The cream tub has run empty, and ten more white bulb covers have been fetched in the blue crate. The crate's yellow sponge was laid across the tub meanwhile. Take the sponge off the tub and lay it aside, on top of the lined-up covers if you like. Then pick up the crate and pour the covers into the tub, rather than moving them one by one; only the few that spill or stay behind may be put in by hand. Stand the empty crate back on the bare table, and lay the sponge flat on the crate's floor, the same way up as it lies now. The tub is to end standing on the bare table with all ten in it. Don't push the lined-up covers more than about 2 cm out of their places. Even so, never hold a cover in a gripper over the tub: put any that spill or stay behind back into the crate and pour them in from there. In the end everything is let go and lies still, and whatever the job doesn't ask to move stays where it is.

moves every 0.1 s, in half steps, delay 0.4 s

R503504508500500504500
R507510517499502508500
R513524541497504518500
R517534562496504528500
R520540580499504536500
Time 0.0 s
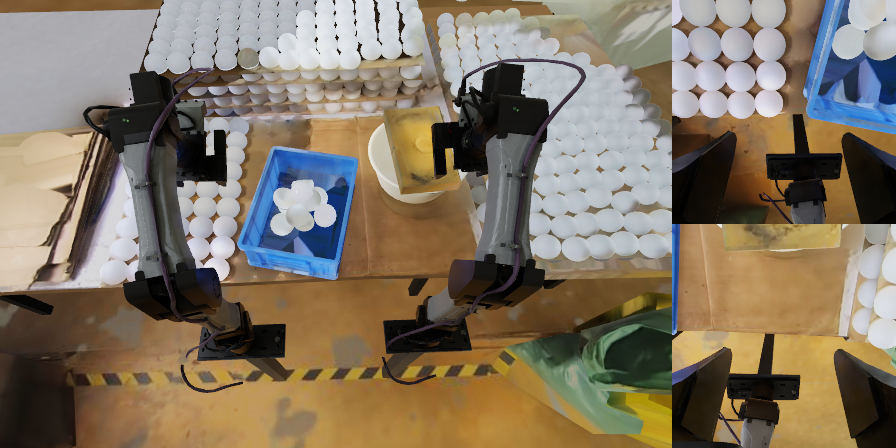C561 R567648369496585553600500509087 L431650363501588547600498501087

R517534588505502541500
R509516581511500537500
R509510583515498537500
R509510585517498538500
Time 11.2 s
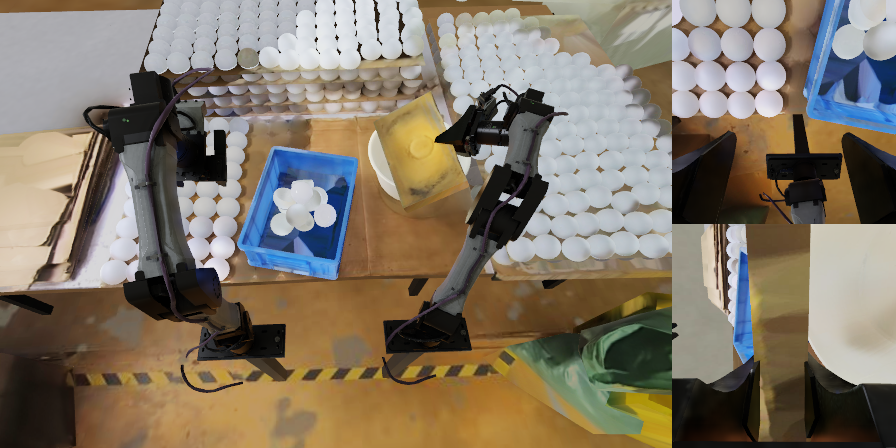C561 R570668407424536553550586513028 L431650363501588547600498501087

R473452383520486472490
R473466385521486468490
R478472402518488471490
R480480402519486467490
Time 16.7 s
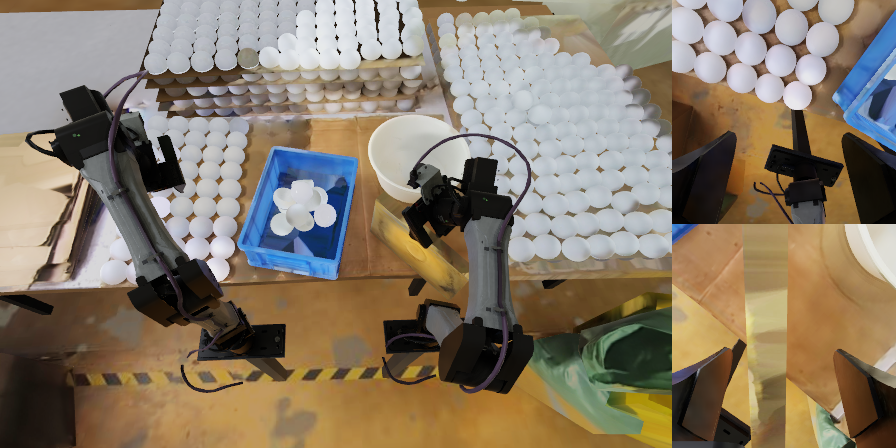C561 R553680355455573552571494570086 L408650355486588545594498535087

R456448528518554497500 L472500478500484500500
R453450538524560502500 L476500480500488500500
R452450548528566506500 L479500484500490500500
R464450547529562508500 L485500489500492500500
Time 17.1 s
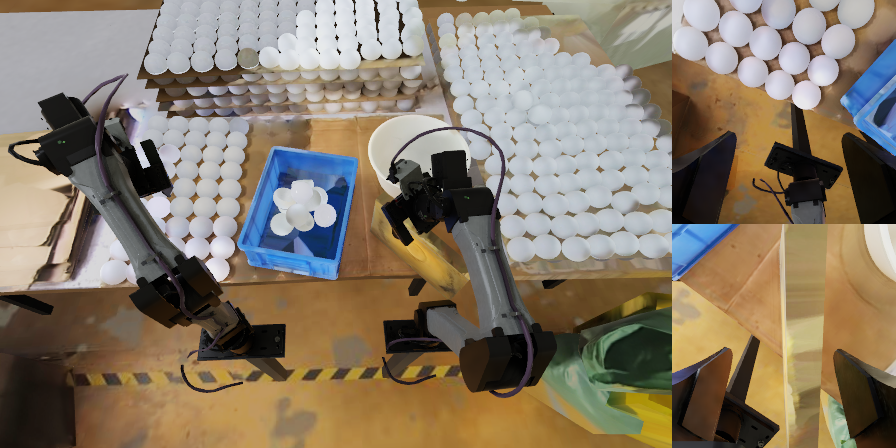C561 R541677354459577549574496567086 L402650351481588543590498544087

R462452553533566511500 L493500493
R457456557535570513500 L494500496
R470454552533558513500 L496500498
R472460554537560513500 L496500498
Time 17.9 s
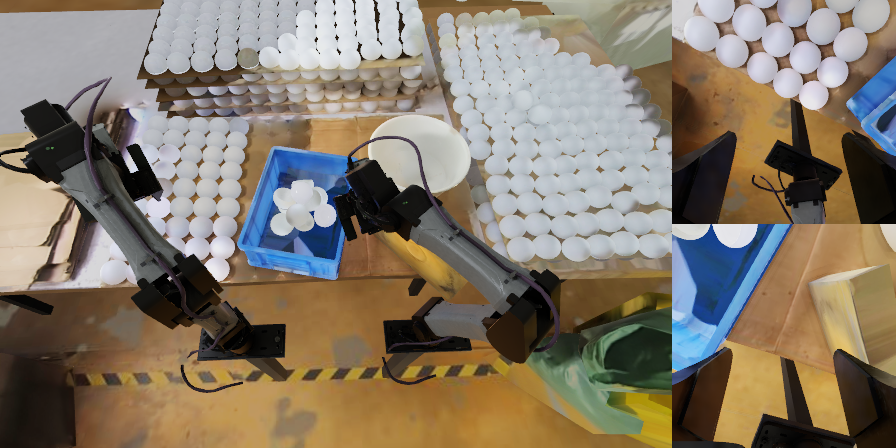C561 R520680357480576562593494536086 L398650347478588542586498550087

R486472549537548509500 L496500498
R492464544533538509500
R501462542533536509500
R503460538534532507500
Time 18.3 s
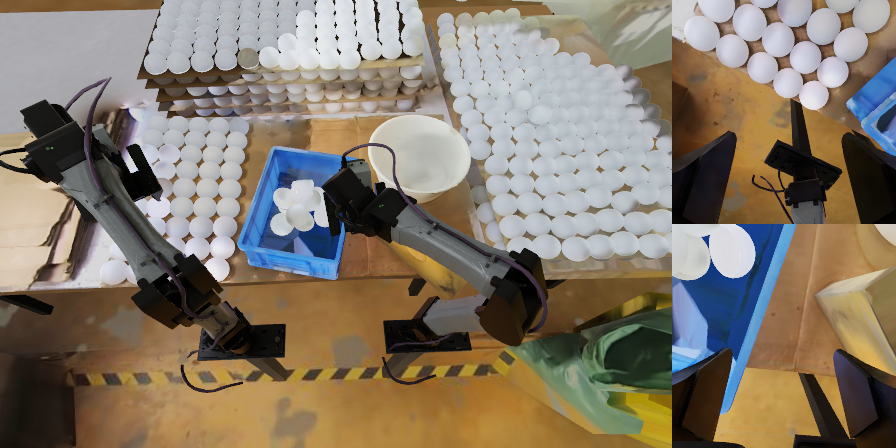C561 R514683360492571570598494517086 L398650347478588542586498551087

R499462536532530505500
R501466534530528504500
R503464534528526504500
R505456533528522504500
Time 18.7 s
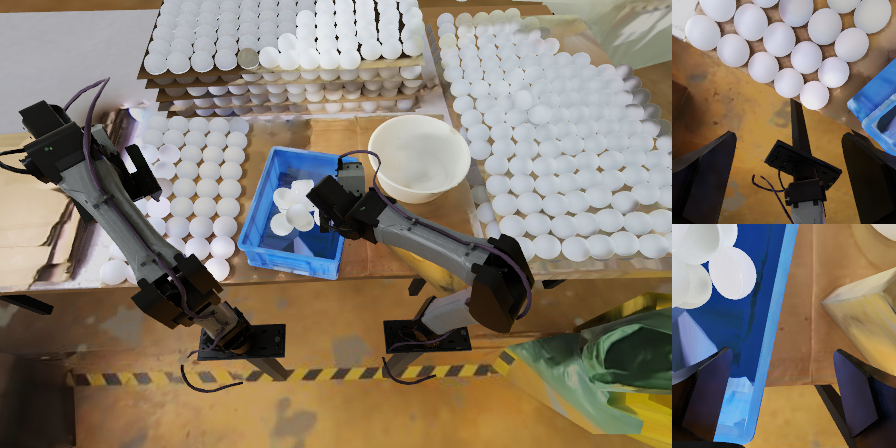C561 R510686362501566575600495503086 L398650347478588542586498551087

R504458530526520504500
R502458530528520502500
R504458528526520502500
R506454527524516502500
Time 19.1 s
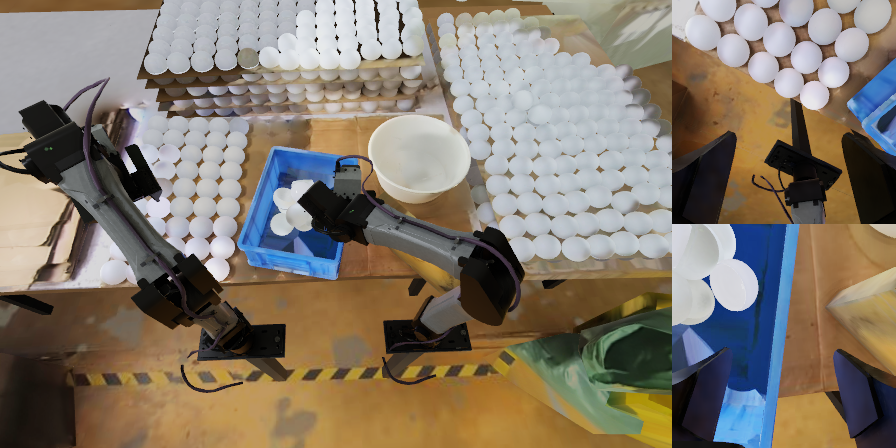C561 R508688363506563577600496495086 L398650347478588542586498551087

R510448527524514502500
R510444527522512502500
R510446527522512502500
R508446525522510502500
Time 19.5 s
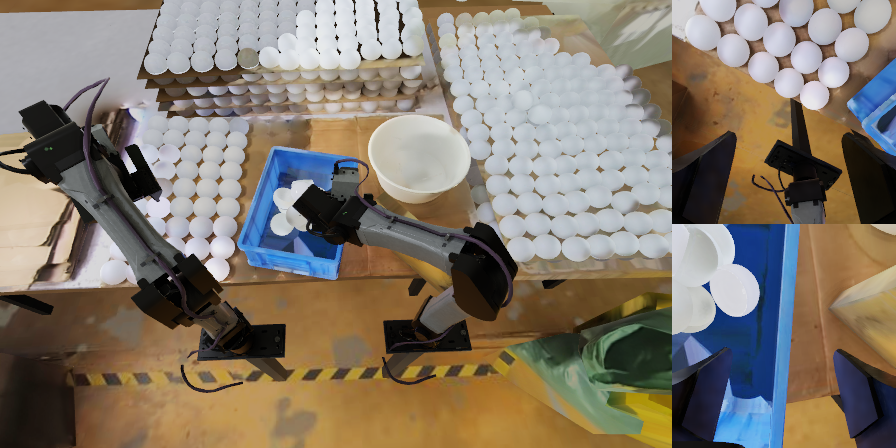C561 R507690364510561579599496491086 L397650347478588542586498551087

R510448525522510502500
R510448525520510502500
R510448523520510500500
R512448523520510500500
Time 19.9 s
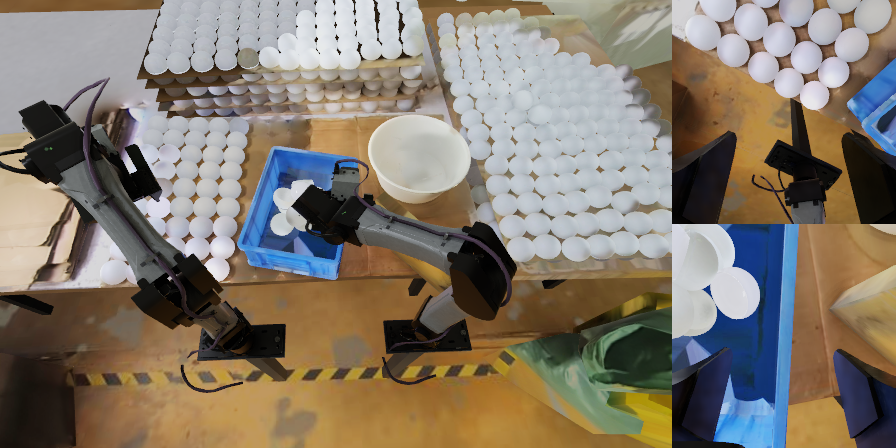C561 R507690364511560579599497489086 L397650347478588542586498551087

R512448523520510500500
R512450523520510500500
R512450523520510500500
R512450523520510500500
R512450523520510500500
R512450523520510500500
R510454521518508499500
R513464515514508499500
R511476509510506499500
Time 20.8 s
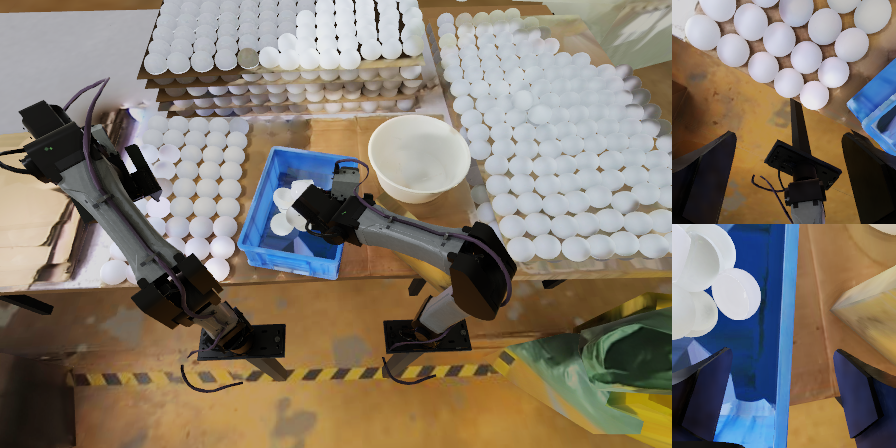C561 R507689364511560579599497489086 L397650347478588541586497551087

R512480505508504499500
R510482505506504498500
R510482503506502498500
R510482503506502500500
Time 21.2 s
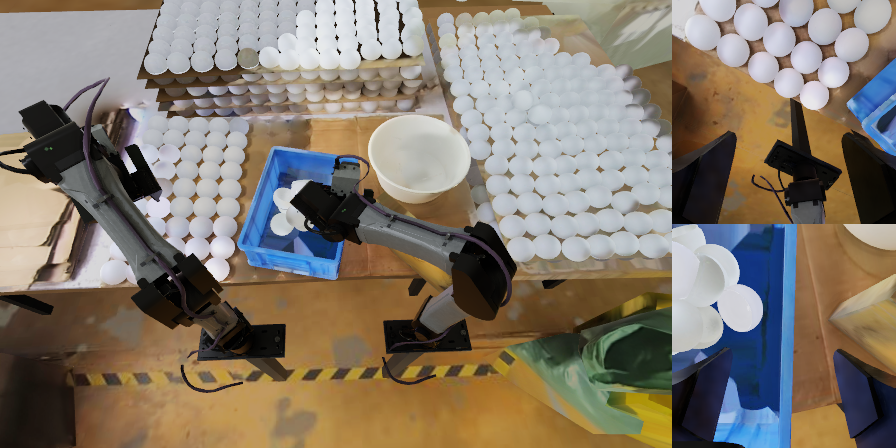C561 R507686366512556582599498486086 L397650347478588541586497551087

R510484503506502498500
R510484503506502498500
R510484503506502498500
R510484503506502498500
R510484503
R508486503
R506486500
R504490500
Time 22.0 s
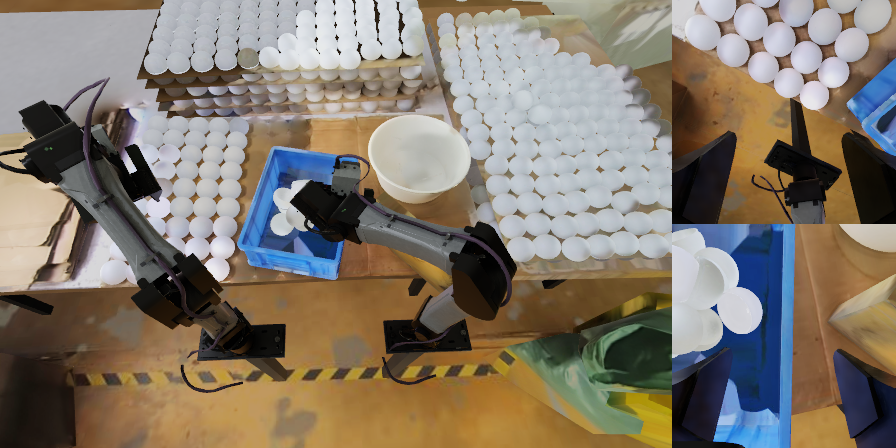C561 R507685367513555583599498486086 L397650347478588541586497551087

R504492498
R502494498
R502494498
R502494498
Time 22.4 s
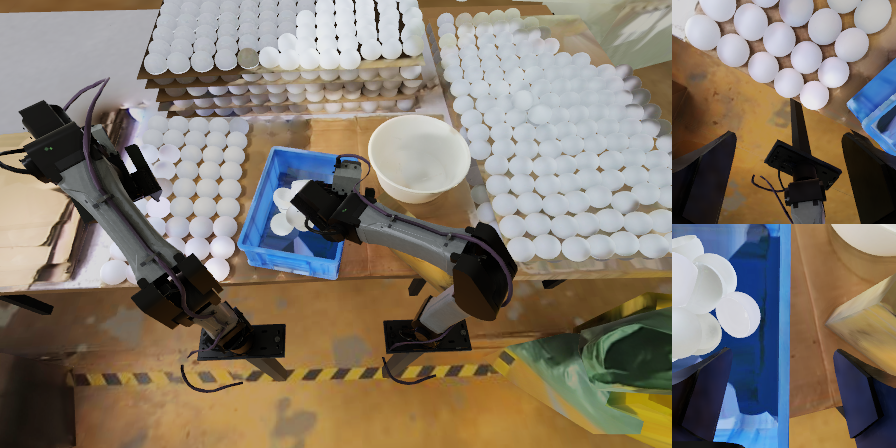C561 R508684367514553583599498485086 L397650347478588541586497551087

R502494498
R502494498
R502494498
hold
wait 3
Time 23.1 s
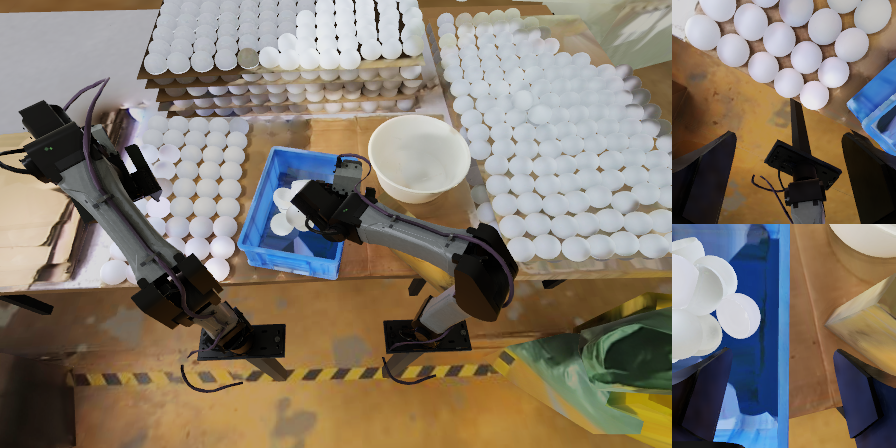C561 R508683367514553584599498485086 L397650347478588541586497551087

R500510500
R500516500
R500538500498500500486
R498558500498500500486
R500580498498500498476
R498590498498500498484
R494586502498500500476
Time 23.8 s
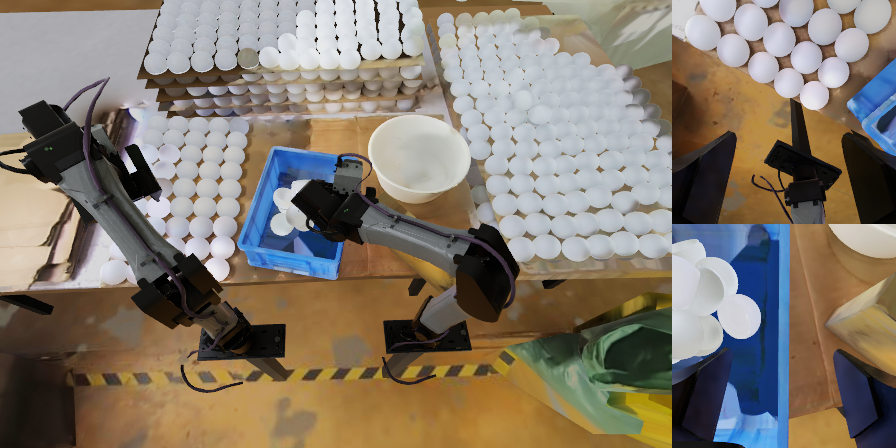C561 R508683367514552584599499485084 L397650347478588542586497551087

R492580503498500500485
R492568503498500500485
R496558502498500500493
R498552502498500498490
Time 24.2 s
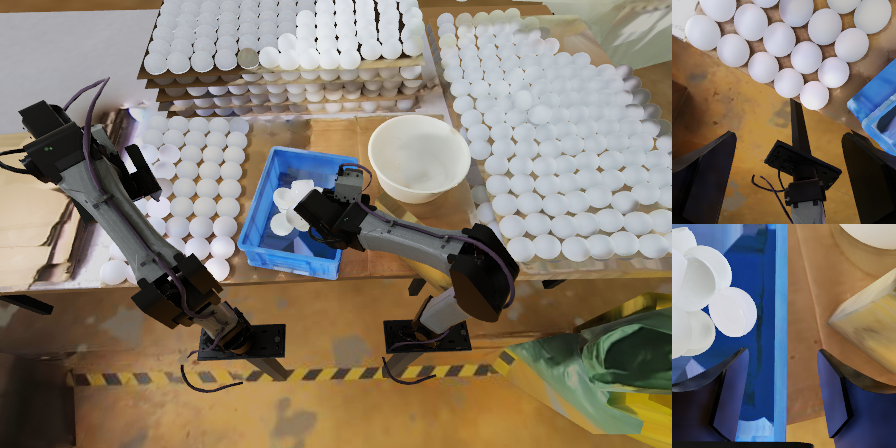C561 R509692366514553584599499485053 L397650347478588542586497551087

R498552500496500496494
R500552498496500496490
R504552496494500496493
R506548495495500494500
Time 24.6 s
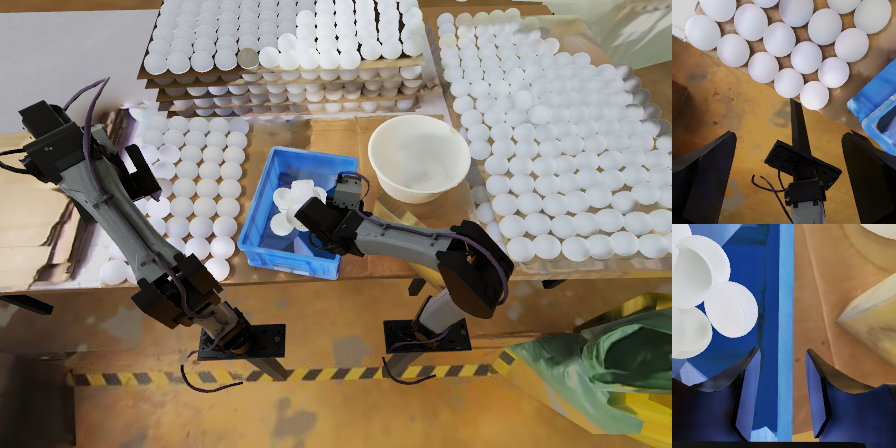C561 R508697367513552585599500485037 L397650347478588542586497551087

R504544496495500494500
R504542494495500494474
R506540495495500494474
R506538495495500494488
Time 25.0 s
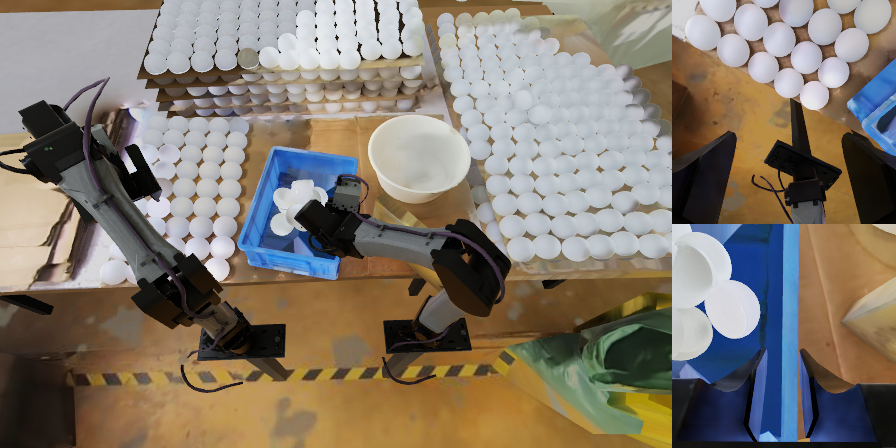C561 R508699367512551585599501485027 L397650347478588542586497551087

R502538494494500496495
R502538494494500496495
R502538494494500498495
R494522498496500504495
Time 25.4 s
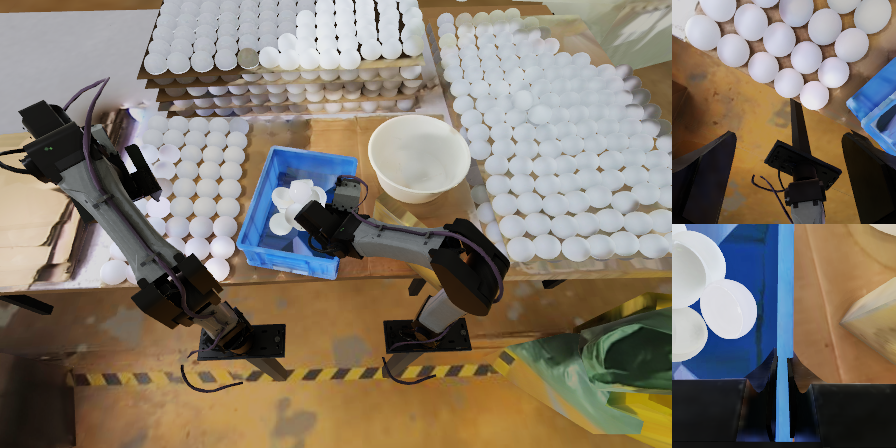C561 R508700367513551585599500485007 L397650347478588542586497551087

R484504501497500508494
R484504501497500508494
R486506501497500508494
R486506501497500508495
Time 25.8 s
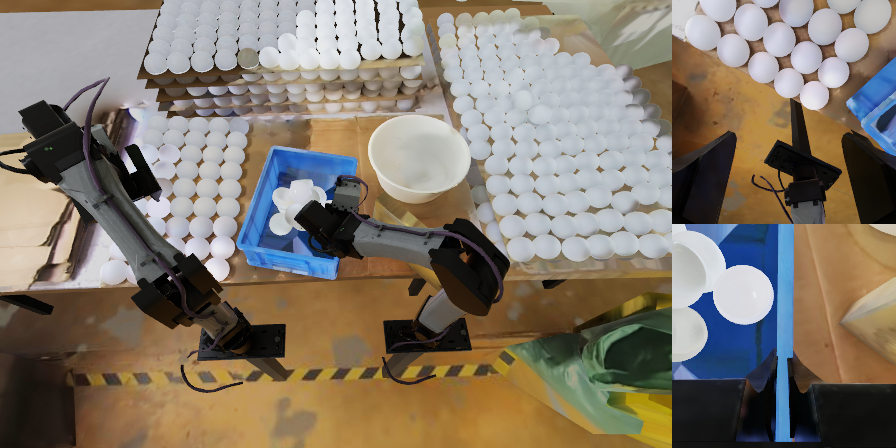C561 R508700367513551585599500485007 L397650347478588542586497551087

R486506501497500508495
R486506501497500508495
R486506501497500508494
R486506501497500508495
R486506501497500508494
R486506501497500508494
R486504501497500508494
R488504501497500508494
R488504501498498506494
R488504501500498506494
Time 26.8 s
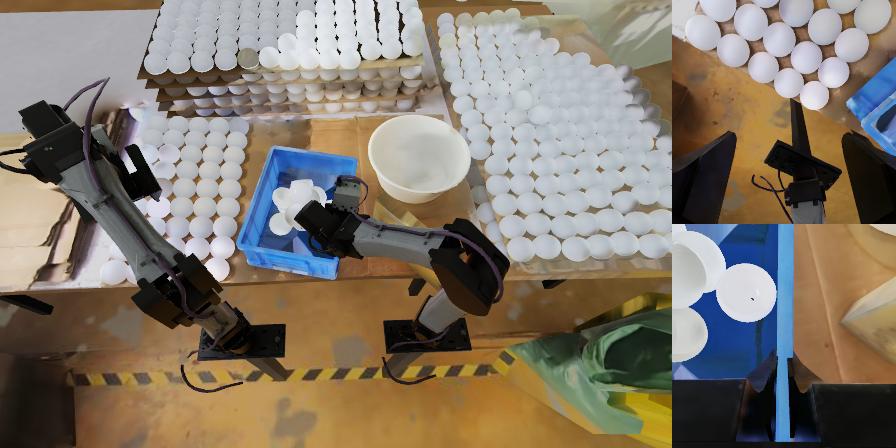C561 R508700367513551585599500485007 L397650347478588542586497551087

R490504501500500506494
R490504501500500506494
R490504501500498506494
R488504501500498506494
R488504501500498506494
R488504501500498506494
R488504501500498506494
R483490509505500510494
R477474516511502517494
R477474516511502515494
R477476516509502515494
R477476514509502517494
R477476514509502517494
R479476514509502515494
R479476514509502515494
R479476514509502515494
R479476514509502515494
R479476514509502515494
R479476514509502515494
R481476514509502515494
R483478513509502513494
R485478513509502513494
R487480513509502513494
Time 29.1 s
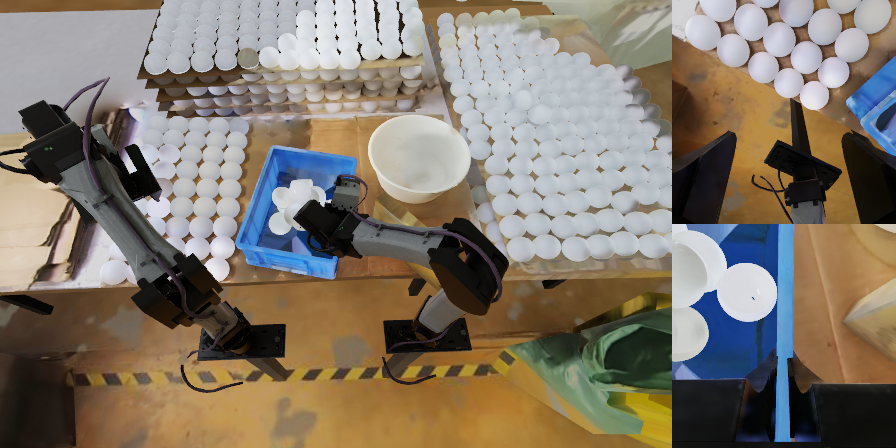C561 R507700368513552585599501484007 L397650347478588542586497551087

R487480513511502513494
R487478513511502511494
R487480513509502511494
R489480513509502511494
R489480513509502511494
R489480513509504511494
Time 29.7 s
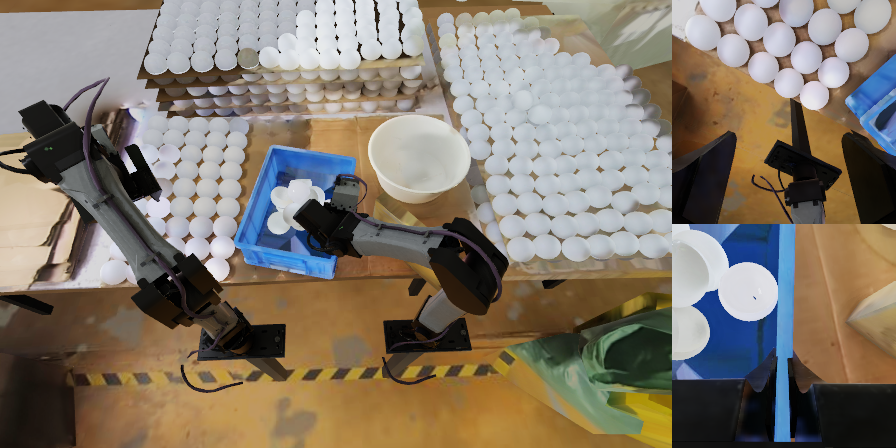C561 R506700368512552585599502485007 L397650347478588542586497551087

R489480513509504511494
R489480513509502511494
R489480513509502511494
R489480513509502511494
R489480513509504511494
R489480513509504511494
R491480513509504511494
R491480513509502509494
R491480513509502509494
R491480511509504509494
R493480511509504509494
R493480511509504509494
R493480511509504509494
R493480511509504509494
R493480511509504509494
